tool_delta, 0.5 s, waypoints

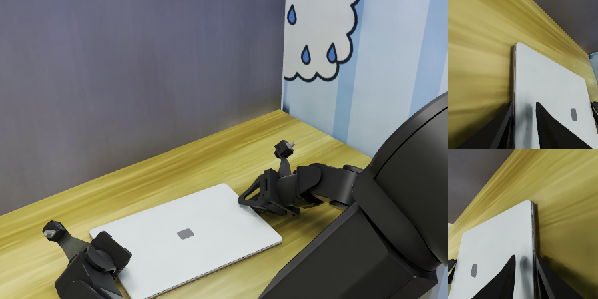R 46 714 965, -78 51 36, 62 67 41, 23. L -202 715 803, 5 51 86, 64 -68 36, 27. Camera 736, 0 52 85, 100 0 0

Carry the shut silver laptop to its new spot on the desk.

R511515462493497501484 L506486460505492502480
